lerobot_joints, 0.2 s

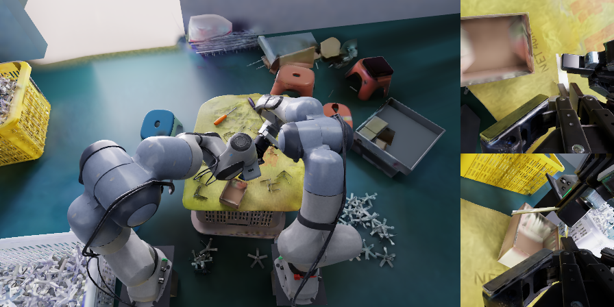R joints 3 40 1 -103 38 78 -20, 388 -106 116, -78 55 -28, 26 70 66, 2. L joints -48 6 -3 -138 9 158 60, 362 -121 145, 21 -15 -97, 86 -45 25, 10. Camera -190 -26 1188, 52 -1 -85, -2 -100 0
{"right_j1.pos": 3.3, "right_j2.pos": 39.6, "right_j3.pos": 0.5, "right_j4.pos": -103.4, "right_j5.pos": 38.1, "right_j6.pos": 77.8, "right_j7.pos": -20.3, "right_grip.pos": 2, "left_j1.pos": -47.5, "left_j2.pos": 5.7, "left_j3.pos": -2.6, "left_j4.pos": -137.8, "left_j5.pos": 8.8, "left_j6.pos": 157.8, "left_j7.pos": 60.4, "left_grip.pos": 11}

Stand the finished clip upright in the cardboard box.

{"right_j1.pos": 3.1, "right_j2.pos": 39.9, "right_j3.pos": 0.8, "right_j4.pos": -103.0, "right_j5.pos": 37.9, "right_j6.pos": 77.5, "right_j7.pos": -20.6, "right_grip.pos": 22, "left_j1.pos": -47.5, "left_j2.pos": 5.7, "left_j3.pos": -2.8, "left_j4.pos": -137.6, "left_j5.pos": 8.8, "left_j6.pos": 157.6, "left_j7.pos": 60.2, "left_grip.pos": 8}
